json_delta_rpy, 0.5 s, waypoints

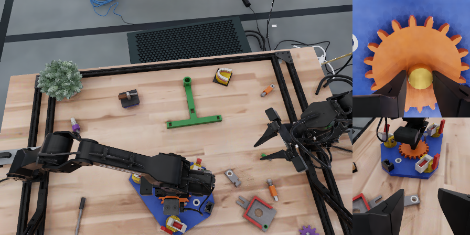R -50 -237 165, -19 81 -55, 97 22 -1, 35. L -107 17 35, -1 -1 -100, 13 99 -1, 24. Camera -247 8 884, 41 -3 -91, -10 -99 -2

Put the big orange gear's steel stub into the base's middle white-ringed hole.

{"right": {"position": {"x": 0.5, "y": 0.2, "z": 0.1}, "rotation": {"roll": -0.1, "pitch": -0.3, "yaw": -0.1}, "grip": 0.45}, "left": {"position": {"x": 0.1, "y": 0.5, "z": -1.4}, "rotation": {"roll": 0.4, "pitch": -0.4, "yaw": -0.4}, "grip": 0.46}}
